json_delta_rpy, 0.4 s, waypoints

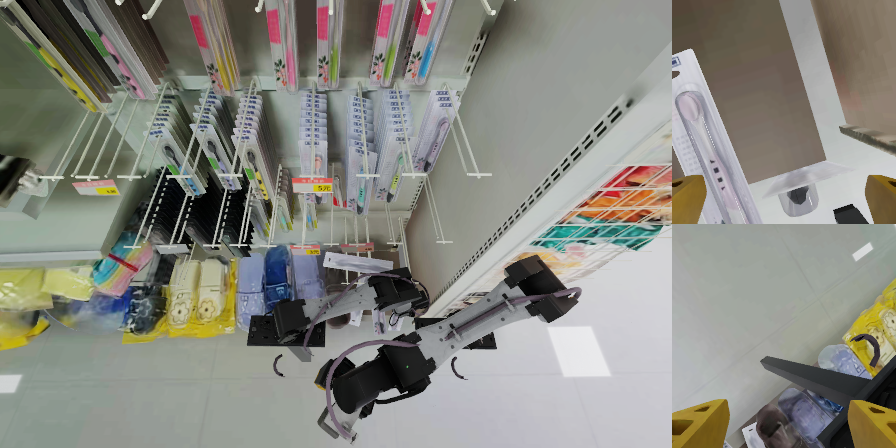R -151 98 612, -19 54 -82, 53 76 38, 60. L 190 -163 111, 36 -15 -92, -29 -96 4, 80. Camera -158 92 1382, 49 1 -87, 1 -100 0

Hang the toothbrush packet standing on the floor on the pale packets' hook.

{"right": {"position": {"x": -0.2, "y": -0.2, "z": -0.1}}, "left": {"position": {"x": 0.0, "y": -2.0, "z": 2.7}, "rotation": {"roll": -0.4, "pitch": -1.0, "yaw": 1.0}}}
